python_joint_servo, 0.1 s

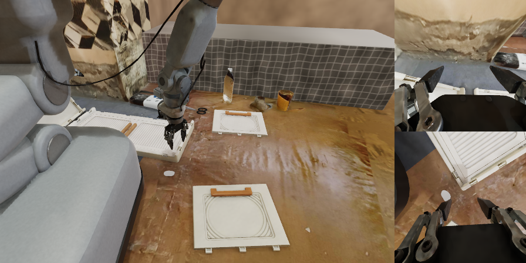R joints -56 0 -56 115 45 -20 12, 81 -406 117, 9 1 -100, 75 -66 6, 64. L joints 69 -74 -24 -102 -13 37 0, 547 212 238, 81 -11 -57, -15 -99 -2, 101. Camera -598 -498 666, 81 1 -58, 1 -100 0
right.servo_j([-0.970, -0.003, -0.983, 2.002, 0.777, -0.350, 0.217])
right.gripper.move(0.064)
left.servo_j([1.211, -1.297, -0.417, -1.777, -0.229, 0.653, -0.003])
left.gripper.move(0.101)

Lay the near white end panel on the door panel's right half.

right.servo_j([-1.003, -0.044, -1.014, 1.953, 0.653, -0.275, 0.164])
right.gripper.move(0.065)
